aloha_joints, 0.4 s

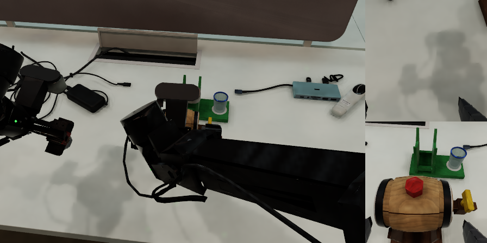R joints 52 108 75 -10 42 33, 396 -1 125, 85 -1 -53, -1 -100 0, 87. L joints -11 78 66 -49 2 4, 328 242 152, 46 -12 -88, -25 -97 1, 86. Camera -37 -53 611, 68 7 -73, 11 -99 0
[-0.183, 1.362, 1.157, -0.860, 0.034, 0.068, 0.98, 0.905, 1.893, 1.310, -0.166, 0.738, 0.568, 1.00]

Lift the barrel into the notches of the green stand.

[-0.183, 1.362, 1.157, -0.860, 0.034, 0.068, 1.00, 0.888, 1.927, 1.326, -0.130, 0.710, 0.540, 1.00]
